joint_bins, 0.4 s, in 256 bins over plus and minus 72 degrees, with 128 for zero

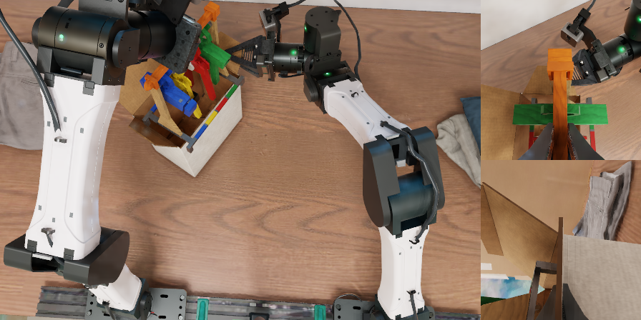R joints 21 133 96 21 -66 66, 483 87 208, 6 99 -11, 17 -12 -98, 3. L joints -10 104 132 -79 16 15, 407 137 388, 55 -36 -75, -51 -86 4, 8. Camera 48 39 921, 29 2 -96, 6 -100 0

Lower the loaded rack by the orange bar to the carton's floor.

128 128 128 128 128 128 0 131 129 128 128 129 130 0
